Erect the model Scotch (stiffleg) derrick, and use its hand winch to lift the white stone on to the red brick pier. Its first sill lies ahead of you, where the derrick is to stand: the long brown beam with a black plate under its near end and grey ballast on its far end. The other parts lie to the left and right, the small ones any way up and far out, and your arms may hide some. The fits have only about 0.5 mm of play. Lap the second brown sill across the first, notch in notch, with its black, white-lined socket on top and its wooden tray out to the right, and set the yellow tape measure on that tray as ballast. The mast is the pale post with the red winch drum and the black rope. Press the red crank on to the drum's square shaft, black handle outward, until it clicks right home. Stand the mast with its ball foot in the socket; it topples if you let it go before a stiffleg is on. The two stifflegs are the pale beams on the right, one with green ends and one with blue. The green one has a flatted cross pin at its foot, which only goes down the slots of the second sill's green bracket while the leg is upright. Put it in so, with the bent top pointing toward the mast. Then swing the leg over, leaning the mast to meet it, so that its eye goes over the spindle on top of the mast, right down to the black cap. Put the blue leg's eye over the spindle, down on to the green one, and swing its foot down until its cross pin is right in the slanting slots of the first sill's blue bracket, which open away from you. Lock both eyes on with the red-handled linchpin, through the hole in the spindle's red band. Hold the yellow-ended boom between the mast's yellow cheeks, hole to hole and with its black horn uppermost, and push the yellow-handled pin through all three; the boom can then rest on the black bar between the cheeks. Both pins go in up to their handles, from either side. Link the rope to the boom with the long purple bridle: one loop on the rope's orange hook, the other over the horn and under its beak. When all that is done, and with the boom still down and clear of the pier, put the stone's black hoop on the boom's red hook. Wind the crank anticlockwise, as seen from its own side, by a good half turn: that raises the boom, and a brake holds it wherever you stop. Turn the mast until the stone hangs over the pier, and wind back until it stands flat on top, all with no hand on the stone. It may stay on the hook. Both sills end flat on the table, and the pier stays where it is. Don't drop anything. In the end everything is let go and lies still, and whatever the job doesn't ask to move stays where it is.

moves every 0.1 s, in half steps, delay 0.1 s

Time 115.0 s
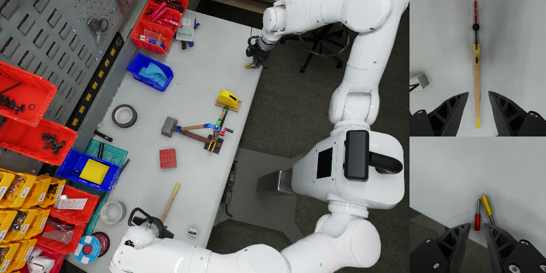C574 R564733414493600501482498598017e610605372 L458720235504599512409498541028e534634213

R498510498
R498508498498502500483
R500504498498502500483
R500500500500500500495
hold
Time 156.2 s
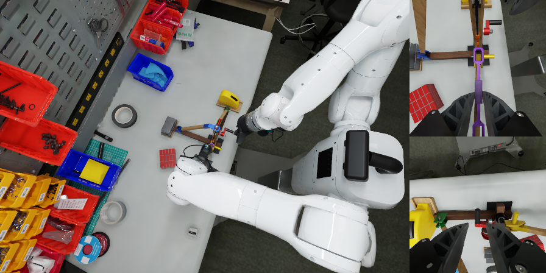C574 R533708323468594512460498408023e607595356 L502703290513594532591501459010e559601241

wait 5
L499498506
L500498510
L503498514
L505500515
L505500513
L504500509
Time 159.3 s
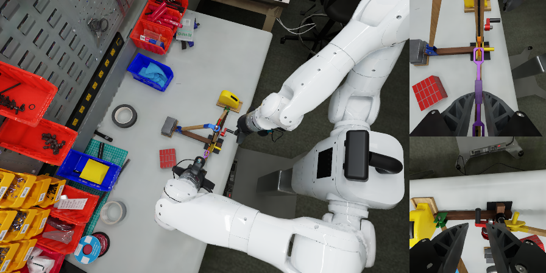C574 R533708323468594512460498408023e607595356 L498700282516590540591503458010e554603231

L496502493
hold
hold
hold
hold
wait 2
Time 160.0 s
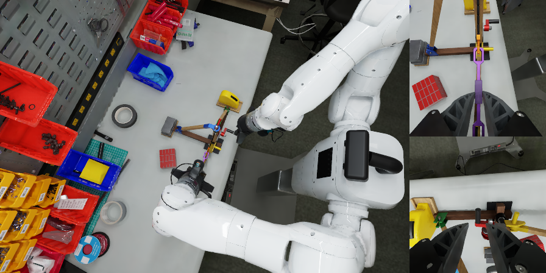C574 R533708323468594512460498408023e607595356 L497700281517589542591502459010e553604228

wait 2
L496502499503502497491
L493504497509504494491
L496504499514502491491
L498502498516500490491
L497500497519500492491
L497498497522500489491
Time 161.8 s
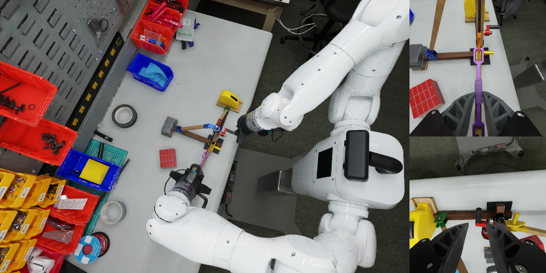C574 R533708323468594512460498408023e607595356 L497703282522583550591501458010e547610222

L502504502493500504491
L504502499
L503502497
L502502498
hold
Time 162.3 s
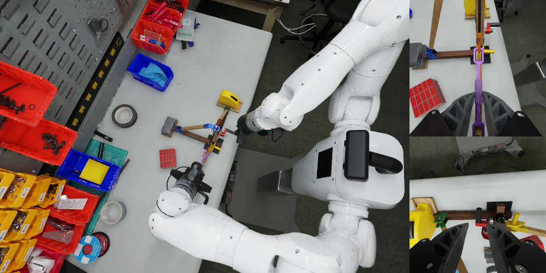C574 R533708323468594512460498408023e607595356 L497703282521585548591502458010e548608223

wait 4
L502502498500502500517
L502502498500502500517
L502500502500500500512
L500498502
hold
hold
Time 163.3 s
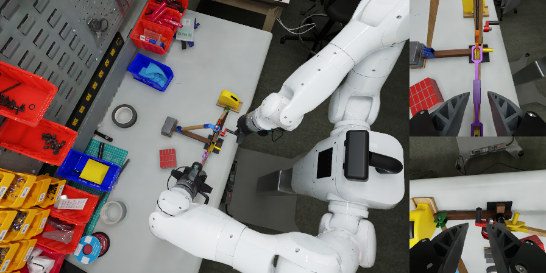C574 R533708323468594512460498408023e607595356 L497704282521586547590501457026e549608223

hold
L495486495497500503500
L493474485491500504500
L487466462485498507525
L483466444483496508525
L483486407491492504513
L485506380498490502500e511504422
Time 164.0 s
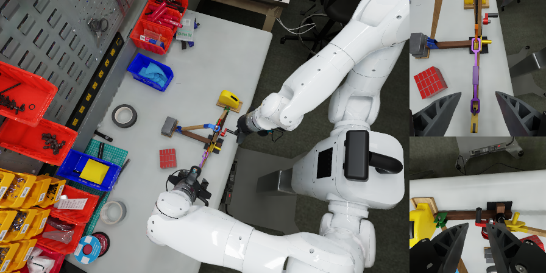C574 R533708323468594512460498408023e607595356 L495698273516590539591501459049e552605222

L486526356502486500500e508518400
L487530359506484499500
L488544363503484497500
L487554372502486498500
L490570383502488498500
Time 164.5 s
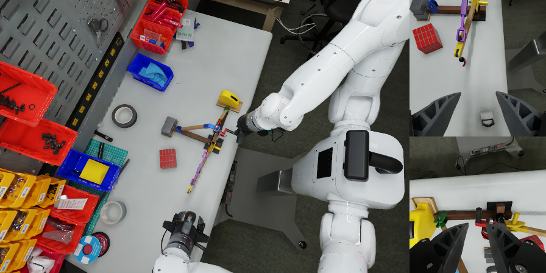C574 R533708323468594512460498408023e607595356 L491705238512590542595502469050e554610203

L491578389502488498500e488558437
L496566417502490498500e491550451
L497550449504494499500
L499528476
L502514489
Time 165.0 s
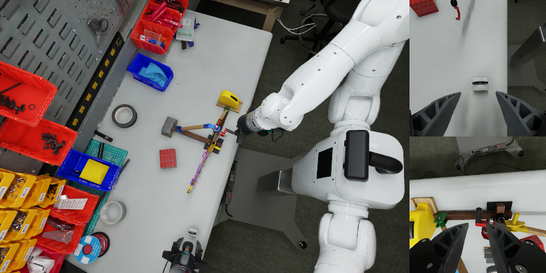C574 R533708323468594512460498408023e607595356 L489719218509589544597502476050e552620192

hold
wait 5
L501518506510498498500
L503538512518498496500
L508548510519498494500
L508542510517498494500
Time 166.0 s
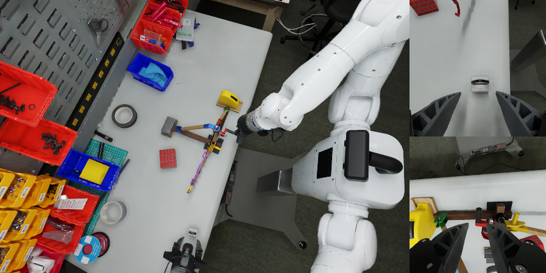C574 R533708323468594512460498408023e607595356 L489725218510585551597502477050e550625190

L506534509515498495500
L504528507511500495500
L503518503507500496500
L503514503505500497500
L501514506506500499500
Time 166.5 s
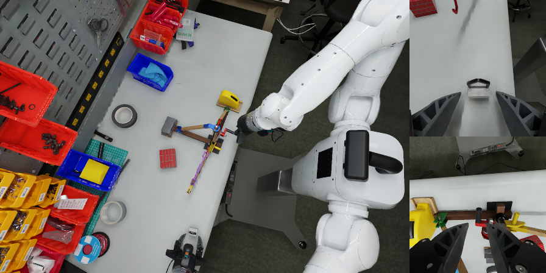C574 R533708323468594512460498408023e607595356 L490731220513579560597501478050e546634188

L503514505508500498500
L503514503508498498500
L501514504
L501512504506500499500
L501506504504500499467
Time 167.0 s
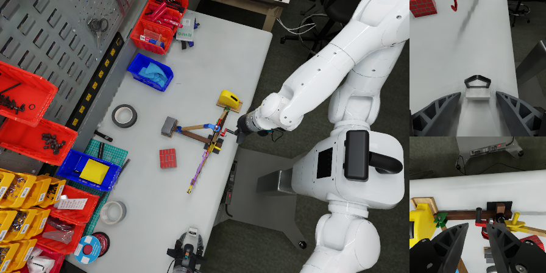C574 R533708323468594512460498408023e607595356 L490735221513576564598502478050e545638187

L502504500502500498467
L500500500500500498480
L500500502500500500484
L500500502500500500483
L500500500500500500484
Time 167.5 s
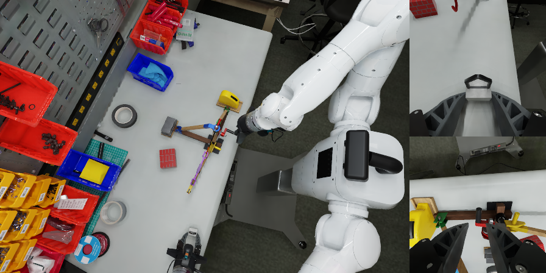C574 R533708323468594512460498408023e607595356 L490735222513575565598501478034e545639188

L500500500
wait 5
L499486506
L498472511
L485472551500494500490
L473482590500490500490
L472492613500492502490
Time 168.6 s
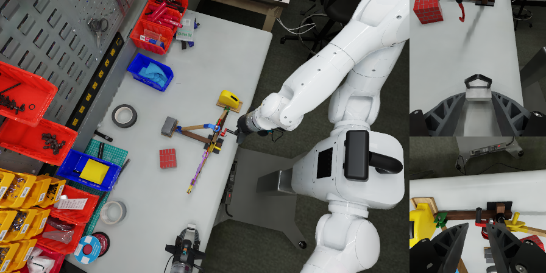C574 R533708323468594512460498408023e607595356 L488732228511575565598501482034e545636189

L471498617500490502490
L486500602500494500490e490490521
L499500584500496500490e494496512
L502498555
L508500527
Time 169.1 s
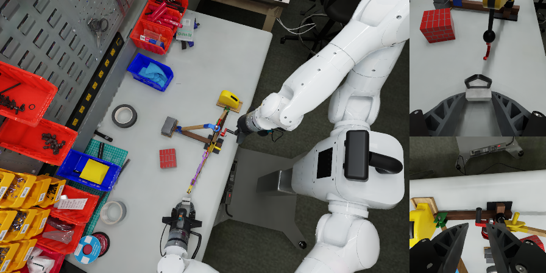C574 R533708323468594512460498408023e607595356 L484732252506575566599501490034e542632195

L502498510
L499498504
L496498501
hold
hold
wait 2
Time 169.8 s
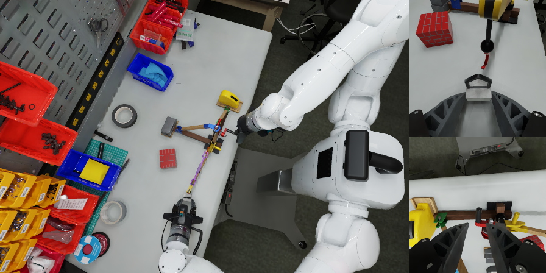C574 R533708323468594512460498408023e607595356 L484732255506575566599501489034e542631196

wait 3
L503502505502502500490
L505504511
L505504511
L505502513
L507500513
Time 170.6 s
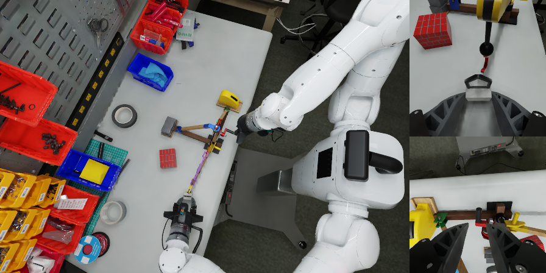C574 R533708323468594512460498408023e607595356 L485733256507575566599502489034e542631196

L507498515
L504498509
L504502507
L504504509
L504504507
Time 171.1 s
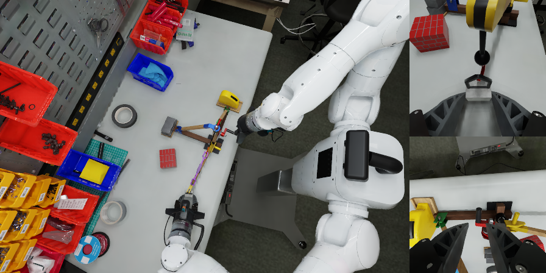C574 R533708323468594512460498408023e607595356 L486734259507574567599501489034e542631197

L504504507
L504508507
L503508505
L503508503
L500508502
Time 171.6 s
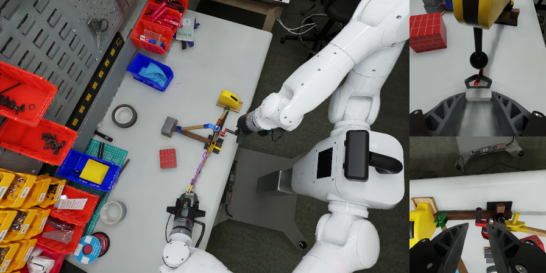C574 R533708323468594512460498408023e607595356 L487735261507574566599501489034e542631197

L500508500
L500504500
L500500500
hold
L500498500
hold
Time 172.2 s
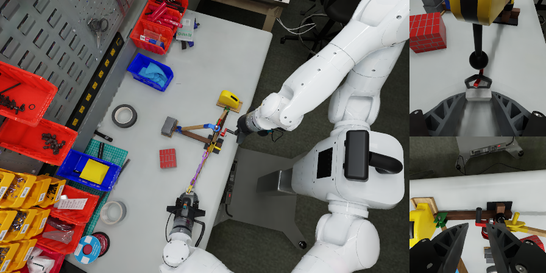C574 R533708323468594512460498408023e607595356 L487735261507574567599502488034e541631198

R498514500502502500500 L500498500500500500518
R494526501 L502498500500500500518
R492538500502504500500 L500488492500500500513
R492544502502506500500 L498478484
R493536504 L493462469
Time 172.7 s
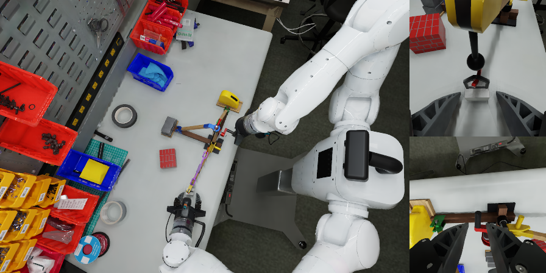C574 R532713323468594514458499409023e602596354 L487734260507574566599501488050e542630197

R493524504 L488450458500496502500
R495514503 L474456432500486502500
R497510503 L467466409500478502500
R497506503500500500476 L460474386502470500500e539516438
R498502500500500500476 L454474379502468500500e539524438
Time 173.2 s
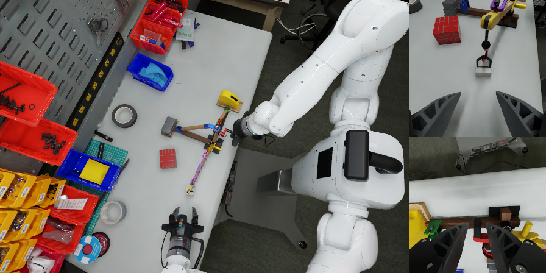C574 R530718323469594515457500410017e598597353 L483725244500575567600501498050e548628190

R498500500500500502490 L462480406502474502500
R498500500500500502491 L474484438501484504500
R498500500500500500491 L489494470500492502500
L495498489
hold
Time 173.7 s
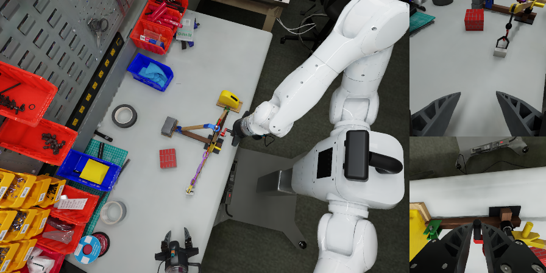C574 R530718323469594515457500410010e598597352 L476721227489574566599502514050e553632181

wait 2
R500496500
R500494500
R500486498
R499482496
R494478491
R493476487
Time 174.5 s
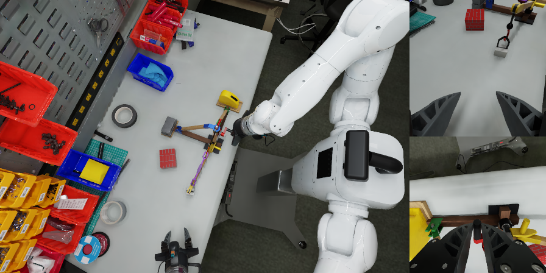C574 R530716323469594515457500410010e599596352 L476721227489574566599502514050e554632181

R490478482
R489482478
R486488474
R485492471
R485498469
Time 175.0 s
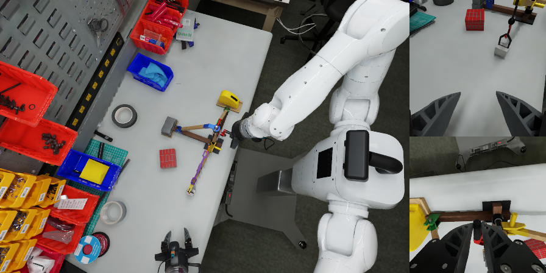C574 R528712319469594516457501410010e598595350 L476721227489574566599502514050e554632181

R486504473
R488510476
R489514478
R492518483
R493522485
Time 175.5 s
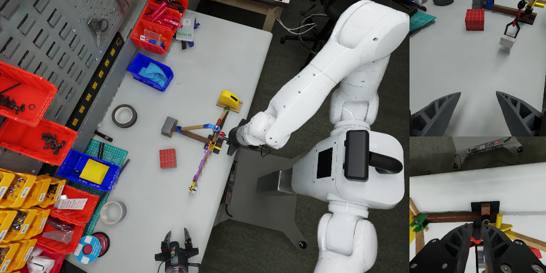C574 R525714313469594515457500410010e593596345 L476721227489574566599502514050e554632181

R495522489500502500491
R498520492
R498518492500508500491e477512497
R498518492500514500491e476512495
R498514490500518500491
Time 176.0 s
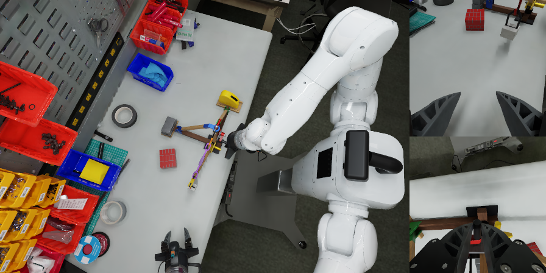C574 R524719311469594517453500412010e588598343 L476721227489574566599502514050e554632181

R498510490500522500491
R495504489498524500491
R495502487498526500491
R493500485500530500491
R491500486502530500491
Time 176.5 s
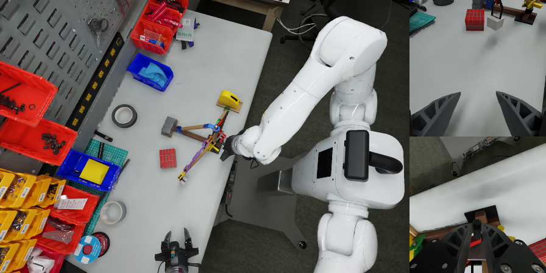C574 R524721309474594523434500425010e582600338 L476721227489574566599502514050e554632181

R491500486500530502491
R489498486500532502491
R489498486500530500491
R489500488500528500491
R489500488500526500491
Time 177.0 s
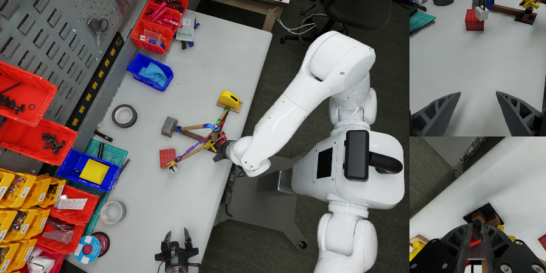C574 R522721306482594530415500447010e577603331 L476721227489574566599502514050e554632181

R490500490500524500491e480516492
R492500492498520500491e483514498
R494500493498516500491
R495500495500510500491
hold
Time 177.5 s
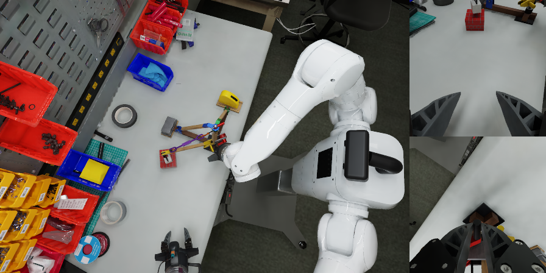C574 R520721304487594532407500464010e573606328 L476721227489574566599502514050e554632181

R498498500
R498496500
R498496500
R498494500
R498492500
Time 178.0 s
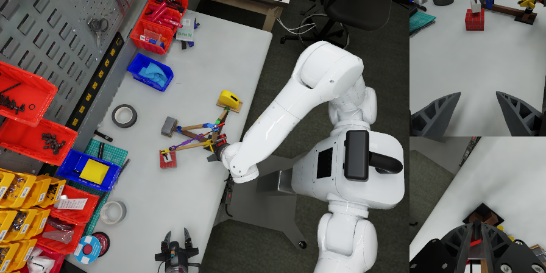C574 R519721304488594533406500465010e573606328 L476721227489574566599502514050e554632181

R498492500
R498496500
hold
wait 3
R498496500
R496496501498502502491
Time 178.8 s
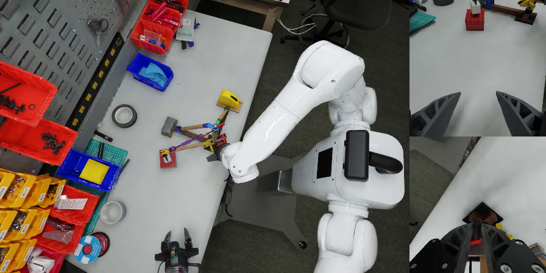C574 R519720304488594533406500465010e574606328 L476721227489574566599502514050e554632181

R496494501
R498494500
R498492500
R500490500
R500488500
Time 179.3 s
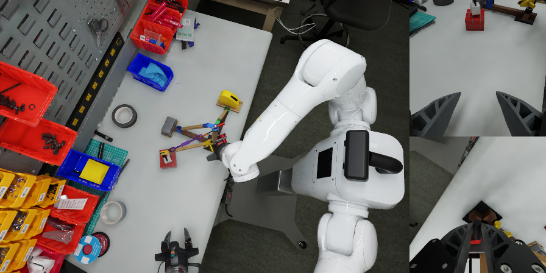C574 R519718304487594532406499466010e574605328 L476721227489574566599502514050e554632181

R502486500
R502486502
R504488501
R507488503
R507488503
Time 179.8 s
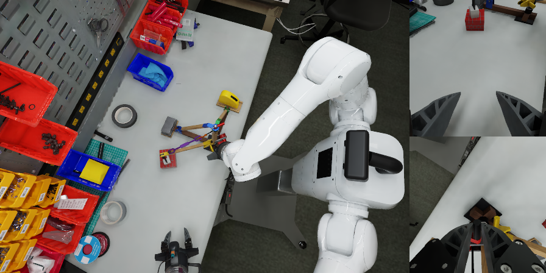C574 R520715304487594532406499466010e576604329 L476721227489574566599502514050e554632181

R507490503
R506494501
R504496501
hold
hold
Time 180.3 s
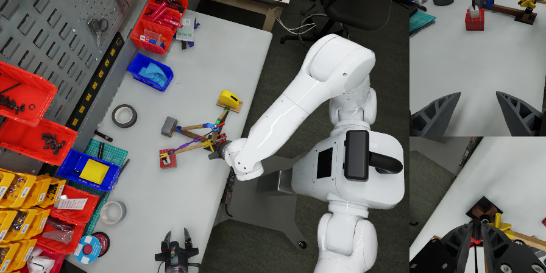C574 R521714305487594532406499466010e577603329 L476721227489574566599502514050e554632181

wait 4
R500500500500500500519
R500500500500500500519
R500500500500500500514
hold
hold
hold
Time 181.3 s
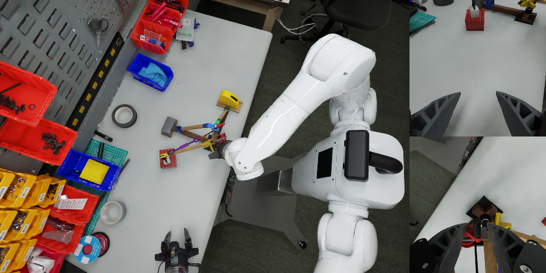C574 R521714305487594532406499466028e578602329 L476721227489574566599502514050e554632181

hold
R503484493
R505468487
R508448490500492500500
R514436499500486500500
R529438545500468502500
R542448585500450500500
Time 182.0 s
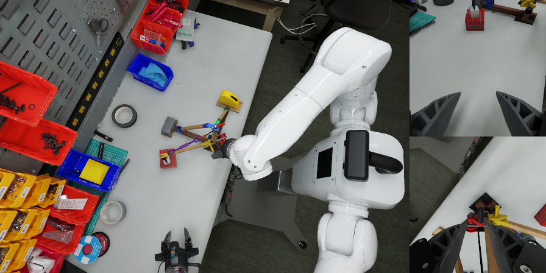C574 R523702305484594531409499458028e586599333 L476721227489574566599502514050e554632181

R558454612500442498500
R562456619500438500500
R552466593500452500500
R540478567500468498500e576540590
R520490532500484498500e535526547
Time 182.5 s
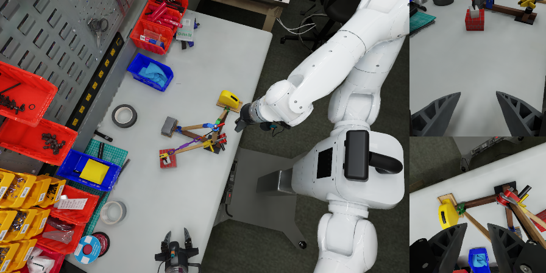C574 R535690330471593521440499420028e612598362 L476721227489574566599502514050e554632181

R508500508
hold
hold
hold
hold
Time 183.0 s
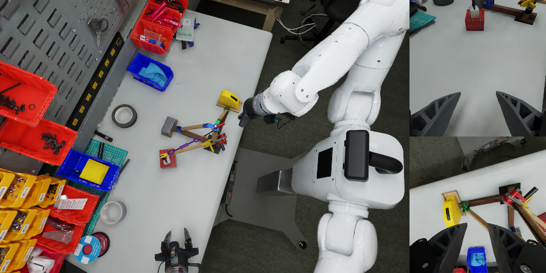C574 R536690333471594519443499418028e616601368 L476721227489574566599502514050e554632181

hold
hold
hold
hold
hold
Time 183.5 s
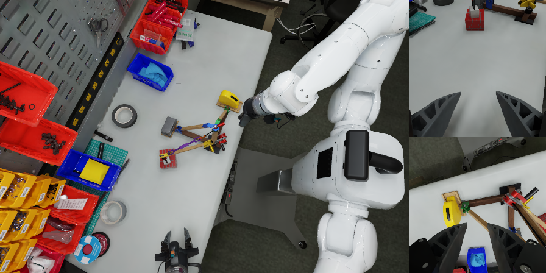C574 R536690333471594519443499418028e616601368 L476721227489574566599502514050e554632181

hold
hold
hold
hold
hold
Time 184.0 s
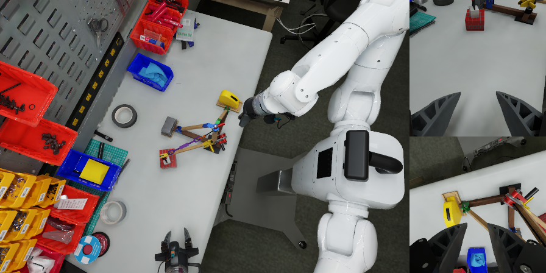C574 R537690333471594519443499418028e616601368 L476721227489574566599502514050e554632181

done
